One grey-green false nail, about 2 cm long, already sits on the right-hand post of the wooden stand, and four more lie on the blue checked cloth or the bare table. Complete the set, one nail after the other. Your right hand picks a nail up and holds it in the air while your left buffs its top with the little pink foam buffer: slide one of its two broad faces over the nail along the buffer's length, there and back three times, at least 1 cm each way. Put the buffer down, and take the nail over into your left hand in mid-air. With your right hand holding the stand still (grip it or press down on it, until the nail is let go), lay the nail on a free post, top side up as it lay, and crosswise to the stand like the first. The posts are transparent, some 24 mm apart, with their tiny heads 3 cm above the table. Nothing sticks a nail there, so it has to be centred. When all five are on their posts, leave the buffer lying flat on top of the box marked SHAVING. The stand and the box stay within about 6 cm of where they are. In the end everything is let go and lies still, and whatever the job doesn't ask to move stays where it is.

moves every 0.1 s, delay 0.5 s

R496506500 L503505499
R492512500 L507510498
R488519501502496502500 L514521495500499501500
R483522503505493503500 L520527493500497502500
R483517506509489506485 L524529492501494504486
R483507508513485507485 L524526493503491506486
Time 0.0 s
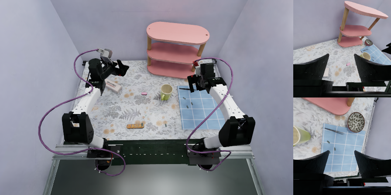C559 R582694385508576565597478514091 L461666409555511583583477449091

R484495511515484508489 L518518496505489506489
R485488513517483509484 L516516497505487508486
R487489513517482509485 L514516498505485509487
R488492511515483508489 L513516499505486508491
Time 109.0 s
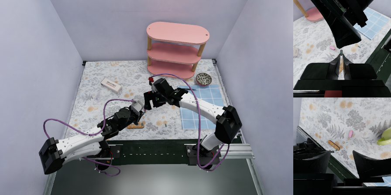C559 R500701355442574534578539548080 L493701343565536567571501430007

R492512503490530507500 L478504498503467498500
R492516501490530507500 L479502497504468497500
R493520501491530508500 L478503496505468497500
R489522500493526507500 L478508495505469498500
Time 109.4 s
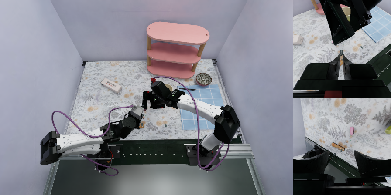C559 R498703353447577536585547523088 L490704339549537579585501447006

R486523499496523507500 L477510495506470499500
R487517503499517505500 L477507499506476499500
R488519504501513503500 L478505502507481499500
R491520506503510501500 L481502504508486499500
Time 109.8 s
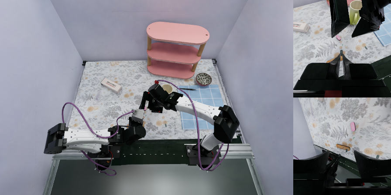C559 R495705351451578538584554498088 L488708335529540587594502467006

R492521505503508500500 L487501504508490500500
R494519505503507499500 L491500504508493501500
R495517507504506499500 L493499505508495501500
R497516508504506499500 L494497506508497501500
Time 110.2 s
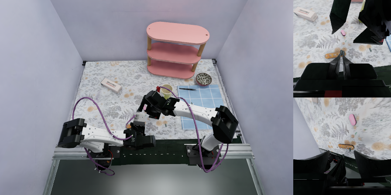C559 R492710347453579540580558481088 L486712331509542590599502489006

R498517506504505499500 L496498506508498502500
R498516506503505499500 L496497506508499503500
R498516506503505498500 L496499506508500503500
R498516506504505498500 L497500506508500504500
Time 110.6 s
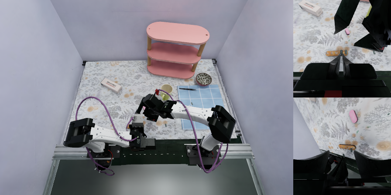C559 R489713345453578541578559478088 L484715331500541591600499500007

R499515507504505498500 L497498507508500503500
R500513507504505498500 L496498507508500503500
R502511509503505498500 L496496506508500503500
R502510509503505498500 L495495506508500503500
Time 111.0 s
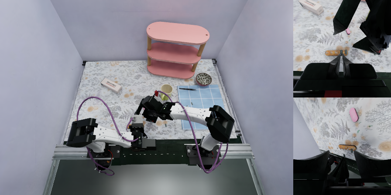C559 R488715344452578541578559478088 L484717331499541591600499502007

R503510509503505498500 L495495506507500503500
R503510509503505498500 L494495507507501504500
R503510509503505498500 L494495507507501504500
R503511509503505498500 L494495507507501504500
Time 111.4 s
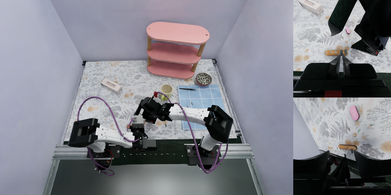C559 R487716343453578542578559478088 L485718331499541591600499502007

R503511509503505498500 L493495506507501504500
R503511509503504498500 L492495506507501504500
R503511509503504498500 L492495506507500505500
R503511509503504498500 L492495507507500505500
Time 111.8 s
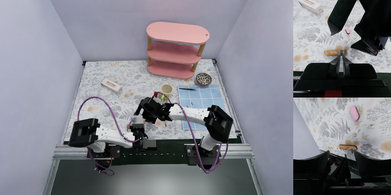C559 R487716344453578542577559478088 L485718331499541591600498502007

R503511509503504497500 L491495507507500505500
R503511508503504497500 L491495507507500505500
R503511509503504497500 L492495506507500505500
R503511509503504498500 L492495506507501505500
R504511508503504498500 L492495506507501505500
R503510508503504498500 L491495507507500505500
R504511508503504497500 L491495507507500505500
R503509509503504498500 L491495507507500505500
R503509509503504498500 L492495506507500505500
R503509509503504498500 L492495506507501505500
R503509509503504498500 L492495506507501505500
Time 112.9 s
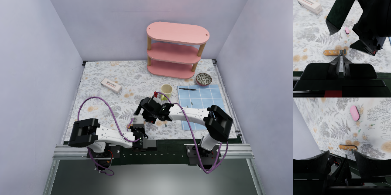C559 R486716344452577542577560478088 L486718331500541591600497502007

R503510509503504498500 L492495507507500505500
R503509508503504498500 L492495507507500505500
R503507506502503498500 L491495507507500505500
R502504505502503499500 L492495506507500505500
R501503505502503499500 L492495506507501505500
R501503504502502499500 L492495506507501505500
R501503503 L491495507507500505500
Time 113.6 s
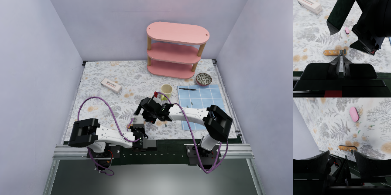C559 R487717344453577543577559478088 L486718331500541591600497502007

R501503503 L492495507507500505500
R501503503 L492495507507500505500
R500506503498499497500 L492498507507500505500
R499509502495496494500 L492500507507500505500
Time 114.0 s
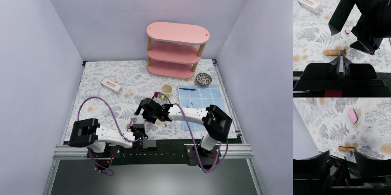C559 R487718345454577544578559477088 L486718331500541591600497502007

R498511502495496495500 L492502508507500505500
R497509500496496496500 L491505508507500505500
R498506500498497498500 L490506509507500506500
R498505500 L489506509507500506500
R498506500 L490505510507499506500
R497507500 L490505511507499506500
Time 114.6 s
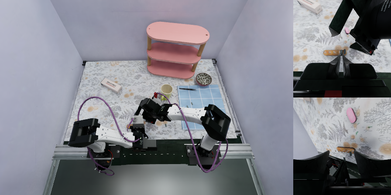C559 R487720345456579542579556477088 L486718331500541591600497502007

R497506501 L489505510507499507500
R497507501 L488504510507499507500
R498506501 L488503509507499507500
R498506500 L488502509507499507500
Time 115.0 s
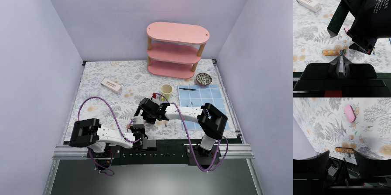C559 R487723344457582539581554476088 L486720331501541591600495501007

R499506500 L488501509507499507500
R500506499 L487500509507499507500
R501506499 L487500509507499507500
R501505499 L487499509507499507500
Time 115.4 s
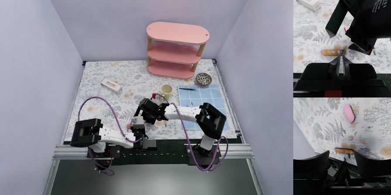C559 R486725345457582539581554476088 L487721331500541591600495502007

R501505499 L487499509507499507500
R501505499 L487499509507499507500
R501505499 L487499509507499507500
R501505499 L487499509507499507500
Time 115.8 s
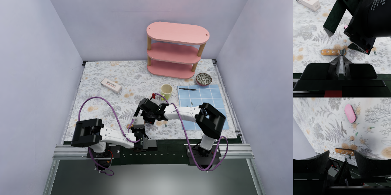C559 R485725345457581539581554476088 L487722331500541591600496502007

R501505499 L488499508507500506500
R501503499 L492498506505500504500
L497497503504501502500
L500496502
L501497501
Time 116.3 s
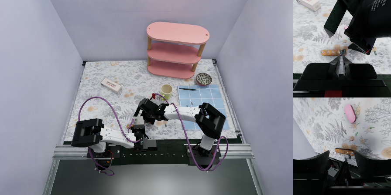C559 R486725345457581539581554476088 L486722332499540592600497502007

L500497501
L500498501
L500498501
L500498501
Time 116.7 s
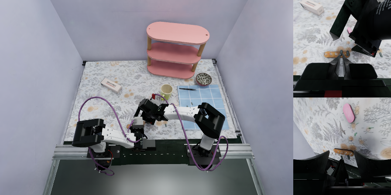C559 R486726345457582539581553477088 L483722333497536593600501502007

L500498500
L500498500
L500498501
L500497501
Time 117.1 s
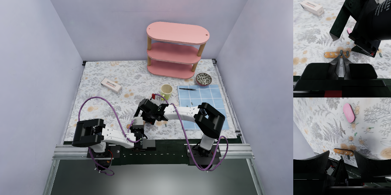C559 R486726345457582539581553477088 L483722333498536593600501502007

L500498500
L500498500
L500498501
L500498500
R498499498500500501500 L500499501
R497499497499499502500 L500501501
R496499495498498502500 L501503501
R495498494497497503500 L501504501
R495498494497497503500 L501504501
R495498494497497503500 L500504501
R495498495498498503500 L500502501
R496498496498498503500 L500502501
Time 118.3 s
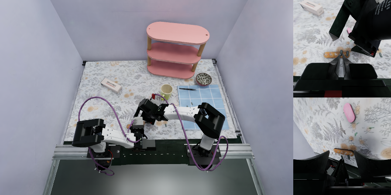C559 R486726344457582538581554477088 L484723333498536593600501502007

R496498496498498502500
R496498496498498502500
R497498497
R498499499
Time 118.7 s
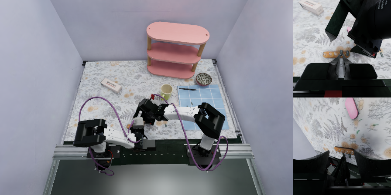C559 R484726343454582535580555478088 L484724333498536593600501502007

R498499500
hold
hold
hold
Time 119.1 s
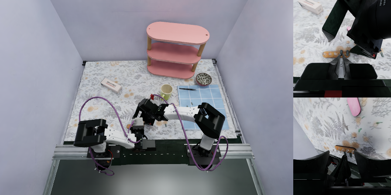C559 R483725342452581532580556478088 L484725333498535593600500502006

hold
hold
R499502500
R500504499499500499500
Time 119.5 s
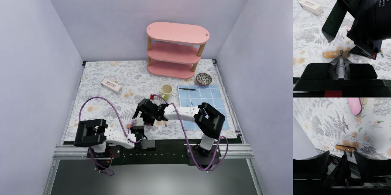C559 R483725341451581532580556478088 L484725333498535594600501502006

R500505499
R501506498
R501506498
R501505498
R501506498498500499500
R501507498
R502508498498500498500
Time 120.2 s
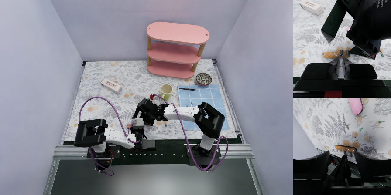C559 R483726341451581531580556478088 L484724333498535594600501502006

R502508499
R502507499
R502506499
R502507499499500498500
R502507499
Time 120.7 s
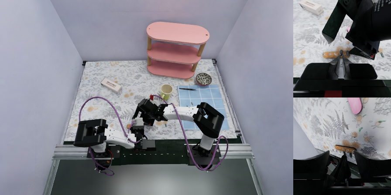C559 R483726341451582531580556478088 L484724333498535594600501502006

R503508499
R500500500500500500500
hold
hold
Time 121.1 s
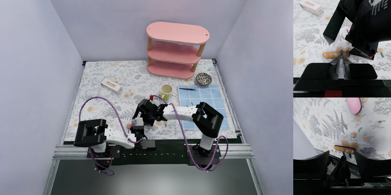C559 R483727341452582530580555478088 L484724333498535594600501502006

hold
R501503499
R502506499499500498500
R502506499 L500500500500499500513
R503506499 L500500500500499500513
R503506499 L500500500500500500511
R503506499
R503506499 L501498500
R503506499 L502498500
R503506499 L501498500
R503506499 L501496501501500499500
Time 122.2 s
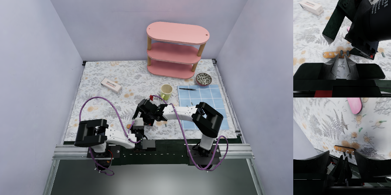C559 R483727341451582530580556478088 L483725333498535594600502502018

R502506498 L502494502502500499500
R502505498 L502491503504500499500
R502505498 L502489505506500499500
R502497501501501500500 L502486502506500499500
R501490503502501501500 L502484500505500499500
R501490503 L502486499503500499500
R501488503503501501500 L505484495502500498500
R501486503503501502500 L506483492502500497500
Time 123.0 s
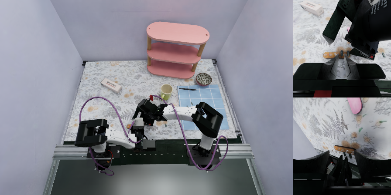C559 R483728341451582530580556478088 L483725334497533594600502502019

R501486503503502502500 L506483491501500497500
R502486504503502502500 L505486490
R501486503503502502500 L502488491
R502486504503502502500 L502489490
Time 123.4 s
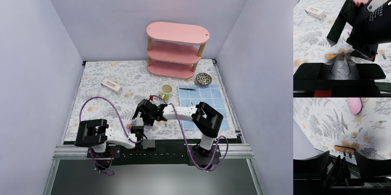C559 R483728341451582530580556478088 L482722334496530595600504503019

R501486503503502502500 L502491491
R502486504503502502500 L502492491
R501486503503502502500 L502493491
R502486504503502502500 L503494492
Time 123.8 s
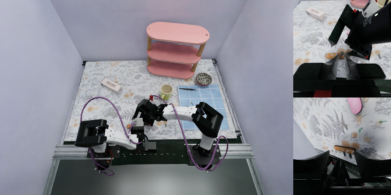C559 R483728341451582530580556478088 L483719333496529596600502503019

R501486503503502502500 L503495494
R502486504503502502500 L502496495
R501486503503502502500 L503497496
R501486504503502502500 L503497496
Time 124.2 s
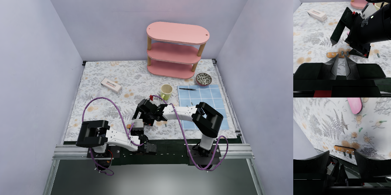C559 R483727341451582530580556478088 L483717331496528596600503503019

R501486503503502502500 L504497496
R502486504503502502500 L504497496
R501486504503502502500 L504497496
R501486504503502502500 L504497496
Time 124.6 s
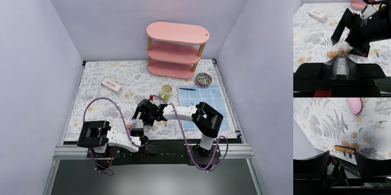C559 R483727341451582530580556478088 L483717330496528596600503503019

R501486503503501502500 L504497496
R501486503503502502500 L503498496
R501486503503502502500 L502499497
R501486503503501502500 L500501498
R502486504503502502500 L499502498
R502486504503502502500 L499502498
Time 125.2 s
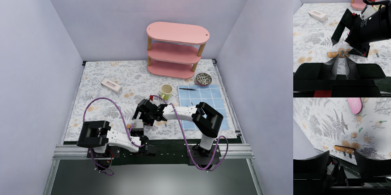C559 R483727341451582530580556478088 L483716330496528596600502503019

R501486503503501502500 L499502498
R501486503503501502500 L499502498
R501486503503501502500 L500502499
R501486503503501502500 L500502499
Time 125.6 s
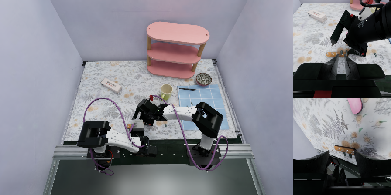C559 R483727341451582530580556478088 L484715330497528596600501503019

R501486503503501502500 L500502499
R501486503503501502500 L500502499
R501488502503502501500 L500502499
R501493502 L500502499
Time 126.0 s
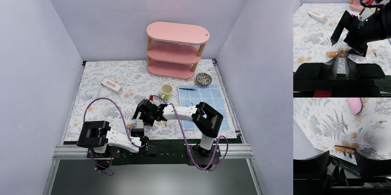C559 R483727341451582530580556478088 L484715329497528596600501503019

R501499501 L500502499
L500502499
hold
hold
hold
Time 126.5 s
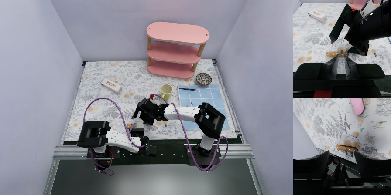C559 R483724342450580532579558479088 L484715329497528596600501503019

R502500503501502499500
R504501506502503498500
R506501508504504497500
R507501510505505497500
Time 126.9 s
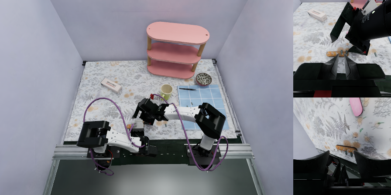C559 R483724342451580533579557479088 L484716329497529596600501503019

R507495510505505498500
R506490510505505499500
R504481507505504502500
R502474506506503504500
